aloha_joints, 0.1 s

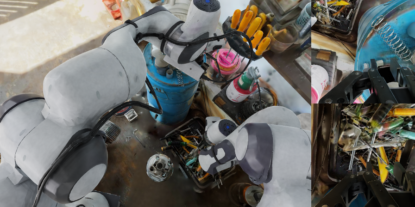R joints -1 40 -1 -143 -32 186 -25, 407 -199 222, 3 4 -100, -82 57 0, 39. L joints -8 23 -21 -96 10 119 -8, 605 -38 581, 4 -1 -100, 41 91 0, 27. Camera 162 1 1286, 36 9 -93, 20 -98 -1
[-0.136, 0.394, -0.362, -1.674, 0.168, 2.085, -0.143, 0.31, -0.012, 0.703, -0.010, -2.499, -0.564, 3.241, -0.435, 0.44]

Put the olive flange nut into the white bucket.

[-0.141, 0.393, -0.362, -1.706, 0.176, 2.120, -0.175, 0.31, -0.012, 0.703, -0.010, -2.499, -0.564, 3.241, -0.435, 0.44]
